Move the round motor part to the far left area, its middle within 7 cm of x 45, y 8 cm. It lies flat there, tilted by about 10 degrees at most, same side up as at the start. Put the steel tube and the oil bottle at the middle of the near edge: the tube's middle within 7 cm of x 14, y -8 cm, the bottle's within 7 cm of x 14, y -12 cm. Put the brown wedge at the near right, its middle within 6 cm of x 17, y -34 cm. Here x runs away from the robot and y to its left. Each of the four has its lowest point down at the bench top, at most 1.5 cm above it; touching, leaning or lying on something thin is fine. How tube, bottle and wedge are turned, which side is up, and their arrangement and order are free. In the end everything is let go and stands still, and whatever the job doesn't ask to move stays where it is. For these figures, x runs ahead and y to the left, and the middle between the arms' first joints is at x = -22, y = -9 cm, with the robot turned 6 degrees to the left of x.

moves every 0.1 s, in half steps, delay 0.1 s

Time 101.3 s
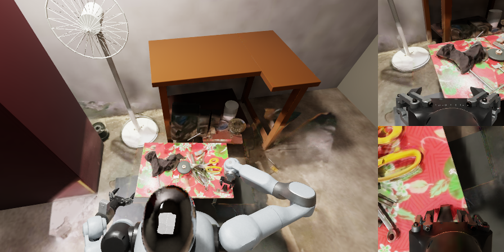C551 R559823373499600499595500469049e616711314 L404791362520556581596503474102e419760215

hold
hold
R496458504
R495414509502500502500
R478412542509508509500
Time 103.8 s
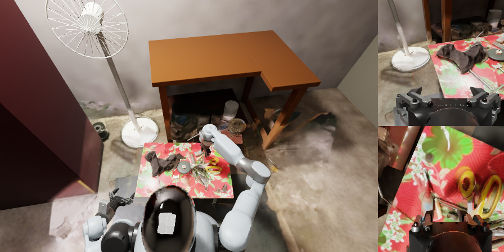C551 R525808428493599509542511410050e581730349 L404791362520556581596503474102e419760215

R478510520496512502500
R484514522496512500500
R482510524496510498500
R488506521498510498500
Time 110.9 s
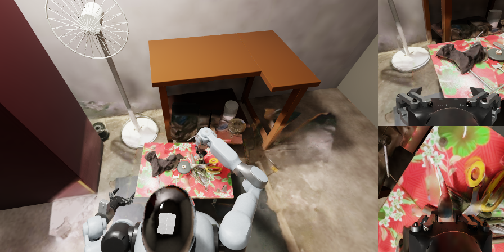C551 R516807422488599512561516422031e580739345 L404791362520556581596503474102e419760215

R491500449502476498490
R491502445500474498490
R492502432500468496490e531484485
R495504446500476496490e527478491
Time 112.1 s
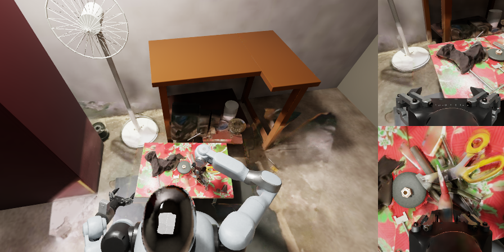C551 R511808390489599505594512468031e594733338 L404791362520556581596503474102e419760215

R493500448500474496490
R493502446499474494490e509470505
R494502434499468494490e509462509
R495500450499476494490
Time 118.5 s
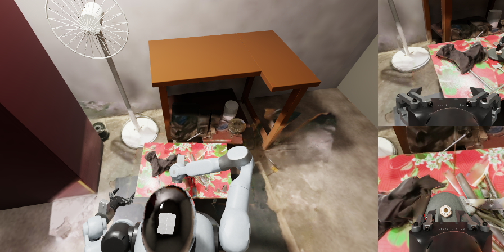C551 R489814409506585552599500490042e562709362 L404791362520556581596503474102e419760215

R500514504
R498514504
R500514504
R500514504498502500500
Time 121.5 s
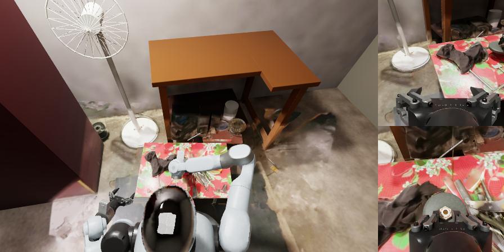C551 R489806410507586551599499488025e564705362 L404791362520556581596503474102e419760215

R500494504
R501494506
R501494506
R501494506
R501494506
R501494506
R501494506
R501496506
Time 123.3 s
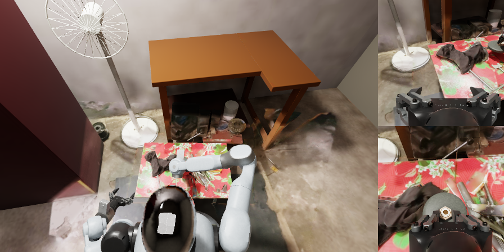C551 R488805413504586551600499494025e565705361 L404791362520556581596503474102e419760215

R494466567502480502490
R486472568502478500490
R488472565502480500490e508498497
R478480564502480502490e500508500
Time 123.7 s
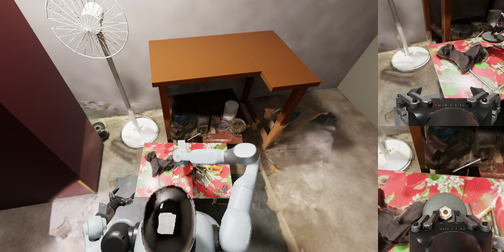C551 R487800425496586551600499509025e568700360 L404791362520556581596503474102e419760215

R468492563500478502490
R467498557498478500490
R459502552500482500490
R453504553502484500490e461520514
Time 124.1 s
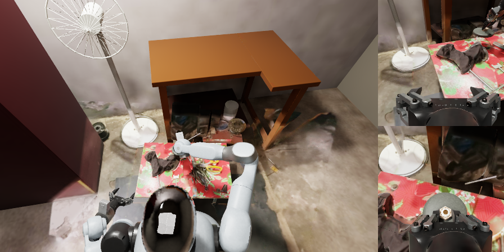C551 R479797438486586550596500527025e565701362 L404791362520556581596503474102e419760215

R450510543500484500490e459522512
R445514533498488502490
R437514532500490502490
R436516528500490500490
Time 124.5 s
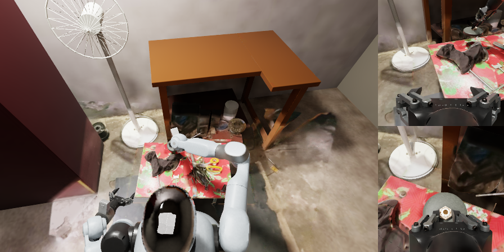C551 R469798446481585549593499537025e556704364 L404791362520556581596503474102e419760215

R446534521498492500490
R458548520498494500490
R467554513498496500490
R483534508
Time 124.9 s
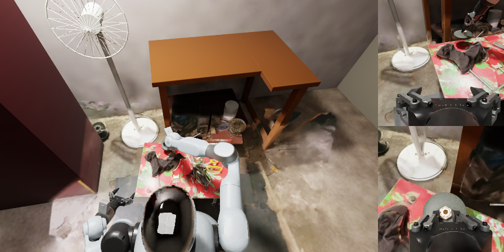C551 R458804451478585547590500543025e545708366 L404791362520556581596503474102e419760215

R496532502
R500534502
R500538496
R495532494
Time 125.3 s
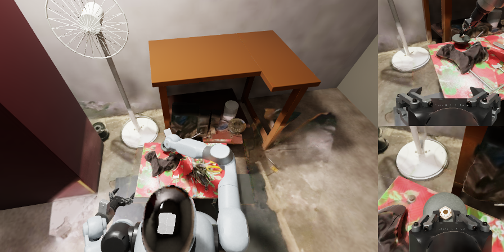C551 R457810452478585547590500543025e541712366 L404791362520556581596503474102e419760215

R498526498
R498520498
R498518498e500520498
R498516498e500520498
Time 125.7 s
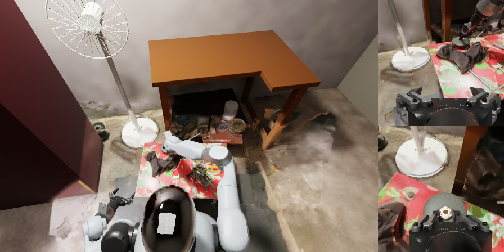C551 R457815452478585547590499543025e540715365 L404791362520556581596503474102e419760215

R498516496
R500514498
R498512498
R496508498
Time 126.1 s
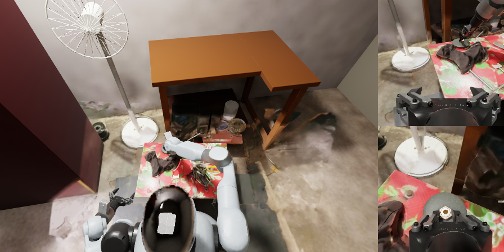C551 R457817452478586547590500543025e540717365 L404791362520556581596503474102e419760215

R496504498
R498502498
R496502498
R496502498
R498502498
R498502498
R498502498
R498502498
R498502498
R498502498
R498502498
hold
R498502498500500500517
R500500498500500500517
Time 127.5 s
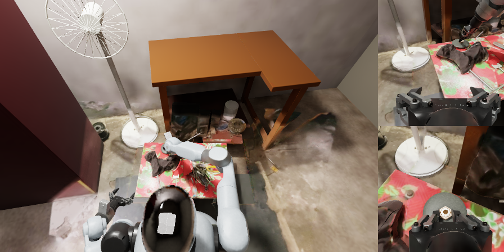C551 R457817452478585547590500543026e540718365 L404791362520556581596503474102e419760215

R500500498500500500515
R502502498500500498505
R504502498
hold
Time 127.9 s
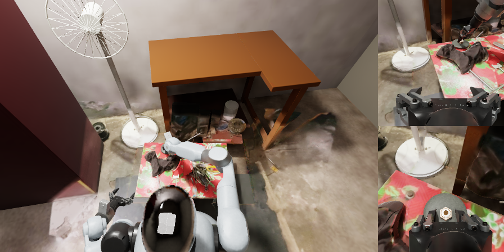C551 R456817452478585547590500543041e540717365 L404791362520556581596503474102e419760215

R502502498
R502504498
R502504498
R504504498
R504504496
R504504496
R504504498
R504504498
R504504498
R514464481
R524424462
R542412456
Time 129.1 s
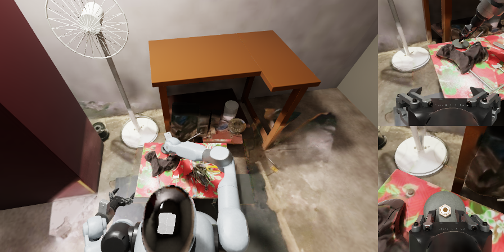C551 R458813449479586547591499542041e543715365 L404791362520556581596503474102e419760215

R556426451498500500500
R568466457496504500500
R565490466496506498500e567494484
R569508467494506499500
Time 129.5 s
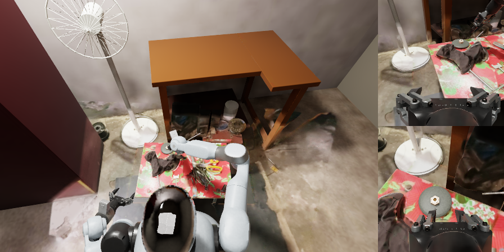C551 R470802442480586547591500541041e559707363 L404791362520556581596503474102e419760215

R567510467494506499500
R571512469494506499500
R569510469494506499500
R572512471494508497500
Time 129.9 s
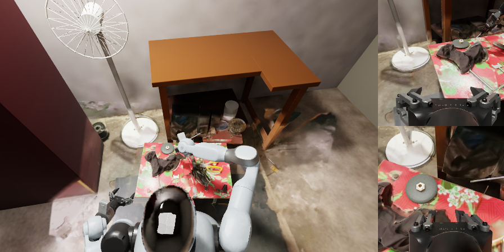C551 R483803436482588544593500536041e570707359 L404791362520556581596503474102e419760215

R570514471494508497500
R564514472496506498500
R544510482e525482488
R533516483498504498500e511484493
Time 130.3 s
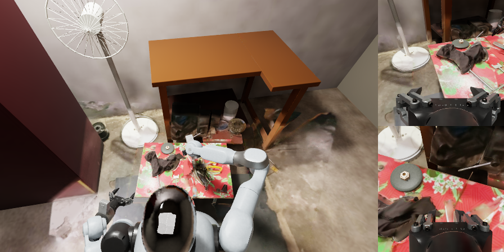C551 R496805431485590542595501532041e579706355 L404791362520556581596503474102e419760215

R529518485496502496500
R531522485496502496500
R525518488
R521516488498502500500
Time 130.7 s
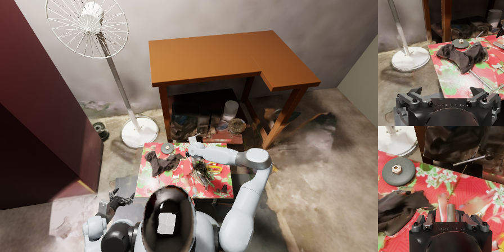C551 R501808429487590541595500530041e581704354 L404791362520556581596503474102e419760215

R517516486
R513514489498502500500e500490500
R511514489e498488502
R513510493498502498500
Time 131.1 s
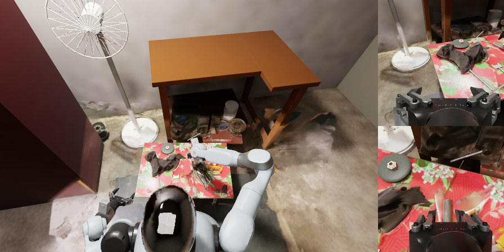C551 R504810427487591541596501529041e583704353 L404791362520556581596503474102e419760215

R511508493
R512508495
R510506495
R506506495
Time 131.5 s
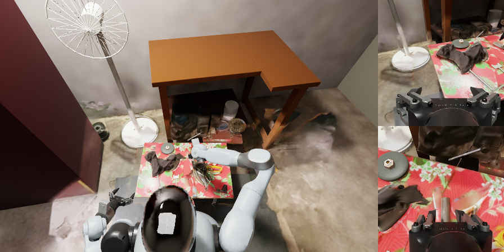C551 R505811427488591540596500528041e583703353 L404791362520556581596503474102e419760215

R504504496
R504504496
R502504496
R502504496
R502504496
R502504496
R502504496
R502504496
R502504496
R502504498
hold
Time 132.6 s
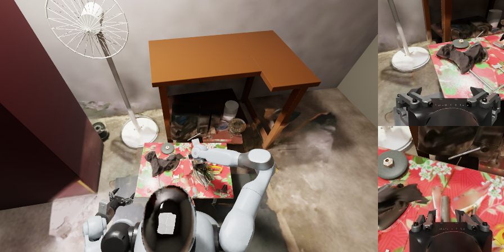C551 R506812426488591540596500528041e583703353 L404791362520556581596503474102e419760215

hold
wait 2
R499516508
R497528514500498498500
R495534513
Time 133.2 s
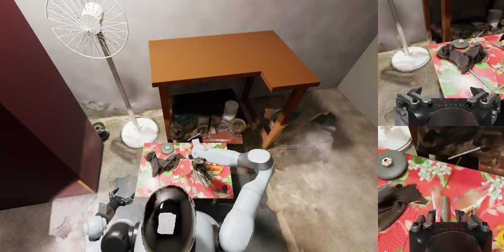C551 R506814427488591540596500528041e582704353 L404791362520556581596503474102e419760215

R495528511
R497522508
R497518506
R497514506
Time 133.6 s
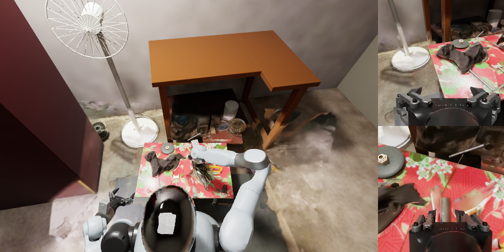C551 R505819429489591540596499529041e580707355 L404791362520556581596503474102e419760215

R496512504500498500500
R496512504
R498512504
R498512504e489492507
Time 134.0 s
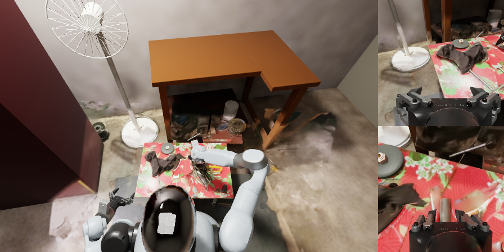C551 R505821430488591540596499529041e578708355 L404791362520556581596503474102e419760215

R498506502e490490505
hold
R498496504
R498496502
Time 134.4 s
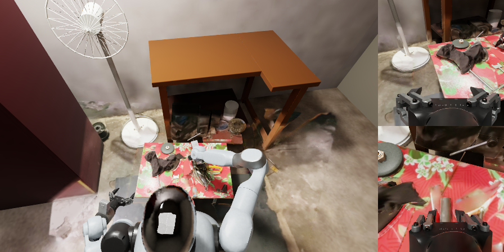C551 R505823431488591539596500529041e577707356 L404791362520556581596503474102e419760215

R498496502
R498496502
R498496502
R498496502
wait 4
R498500500500500500460
R498500500500500500460
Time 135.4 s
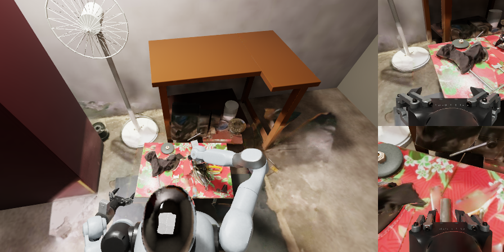C551 R505822431488591539596500529036e577707356 L404791362520556581596503474102e419760215

R500500500500500500470
R500500500500500500478
R500500500500500500478
R500500500500500500478
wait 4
R496490500515500505490
R492480499531500509490
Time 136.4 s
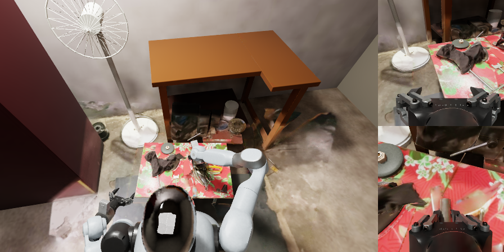C551 R504822431488590542596499529024e578707356 L404791362520556581596503474102e419760215

R485484495531498511490
R480490498525498510490
R481494516513500505490
R486502525e490520505
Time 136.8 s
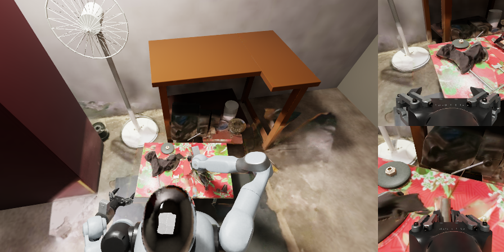C551 R501817433482579559595499530024e581710353 L404791362520556581596503474102e419760215

R485500538e485520507
R486500542
R489490533
R494480525
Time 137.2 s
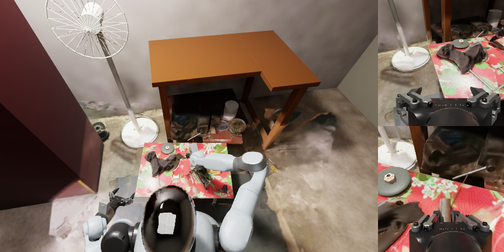C551 R499817439482579559595499530024e579711355 L404791362520556581596503474102e419760215

R496444518488500497490
R494414519475500494490
R493420531490500497490e493466507
R496460524e500494500
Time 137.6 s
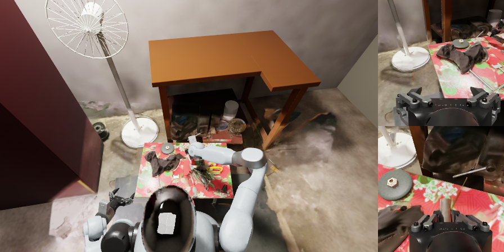C551 R498808441484585550595500530024e577706356 L404791362520556581596503474102e419760215

hold
R504504498
hold
hold
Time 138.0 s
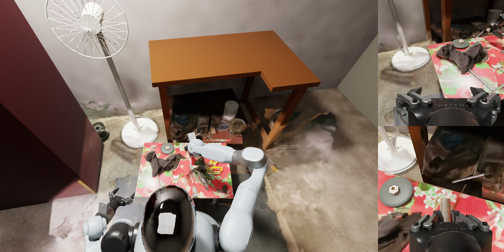C551 R498806443484585550595500530024e577706356 L404791362520556581596503474102e419760215

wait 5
R497500470498504498490
R494500440496506498490
R487500429496504500490
R489498431496504500490
R489500427496506500490
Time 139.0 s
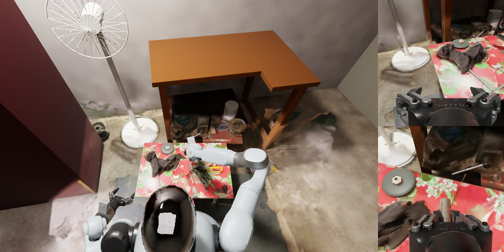C551 R498806432488587548597499526024e579706355 L404791362520556581596503474102e419760215

R489500429496504500490e519522486
R489502427496504500490e519528486
R489504425494506503490
R485504427494504503490
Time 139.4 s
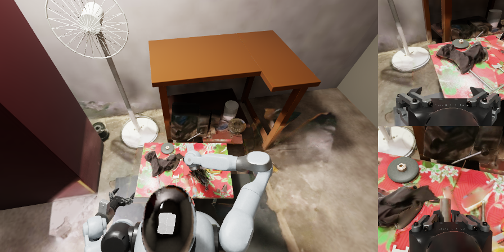C551 R497806418491588547598499521024e582709353 L404791362520556581596503474102e419760215

R489502429496504500490
R491502425496506500490
R489504427496504500490e505526493
R491504427496504500490e503528494
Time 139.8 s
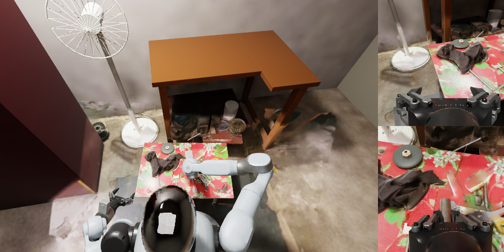C551 R496807404493589545599500517024e583711352 L404791362520556581596503474102e419760215

R489504423494506501490
R489504427494506501490
R487514431496504500490
R490526433496504500490
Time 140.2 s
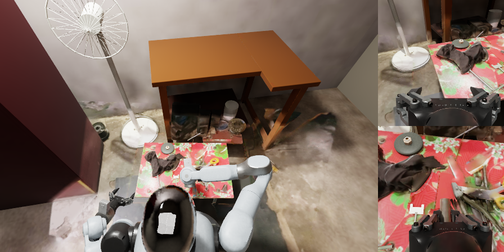C551 R495807391495590543599500512024e583715352 L404791362520556581596503474102e419760215

R492532436
R494522460496500500490e483492512
R498526480e483486514
R500526498
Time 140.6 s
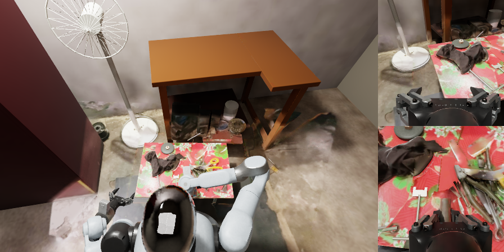C551 R493812381495591541599501510024e581717352 L404791362520556581596503474102e419760215

R502532498
R500530496
R500526496
R500520496e483492512
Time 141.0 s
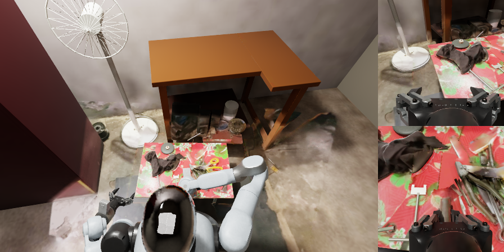C551 R494817381495591541599500511024e580717353 L404791362520556581596503474102e419760215

R498516496e481486514
R500512502
R500512502
R500514500
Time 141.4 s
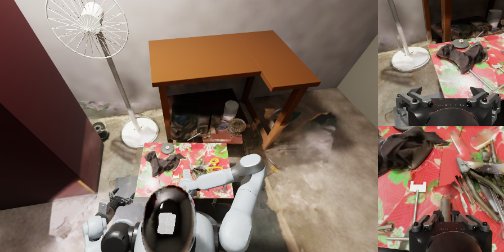C551 R494820380495591541599500511024e578716355 L404791362520556581596503474102e419760215

R500512498
R500508498e489494507
R498504498e489492507
hold
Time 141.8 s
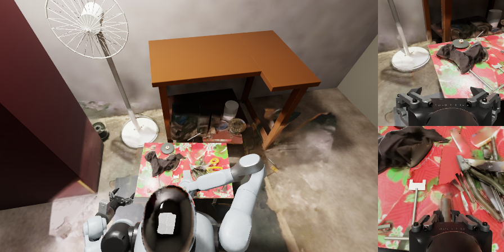C551 R494822380495591541599500510024e577717355 L404791362520556581596503474102e419760215

hold
hold
R500500502500502500514
R500498502500502500514
R500498502500500500512
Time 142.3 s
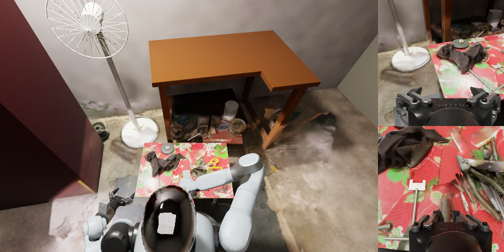C551 R494822380496591541599500510028e576716355 L404791362520556581596503474102e419760215

hold
hold
hold
R500456484
R503412466
